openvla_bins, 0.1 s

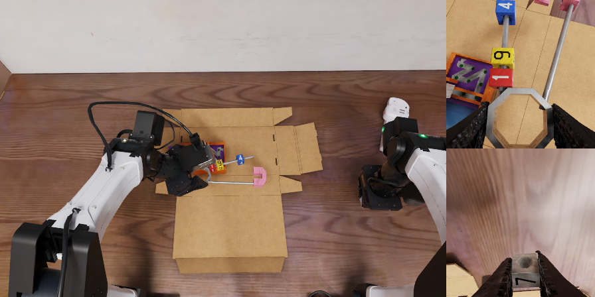R 346 126 744, 0 50 86, -5 86 -50, 20. L -58 66 761, 62 23 75, 29 82 -49, 52. Camera 818, -1 -50 -87

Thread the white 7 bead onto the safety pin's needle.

118 122 130 128 126 124 0 128 128 128 128 128 128 30
